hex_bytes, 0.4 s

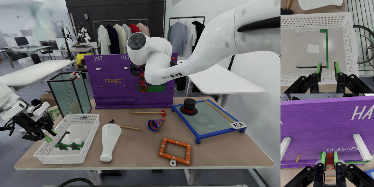R 4 253 752, 6 58 81, 100 -5 -3, 15. L -446 457 426, 51 86 -2, -3 -1 -100, 30. Camera 558, -2 48 88, 100 4 0

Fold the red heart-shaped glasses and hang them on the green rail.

636804962812803833FFA800800800800800800A2E
